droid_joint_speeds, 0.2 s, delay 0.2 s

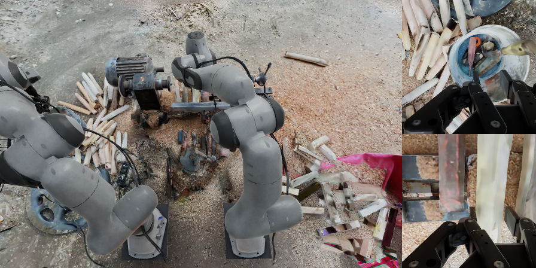R joints 12 38 7 -88 -1 121 20, 647 -2 206, -10 4 -99, 0 100 4, 41. L joints 45 31 -4 -84 8 109 40, 483 703 298, -14 0 -99, 0 100 0, 32. Camera -35 -33 1245, 38 0 -92, -1 -100 -1

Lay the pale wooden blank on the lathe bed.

[0.03, -0.35, -0.01, 0.05, -0.03, -0.28, 0.04, 0.47, 0.00, 0.00, 0.00, 0.00, 0.00, 0.00, 0.00, 0.64]
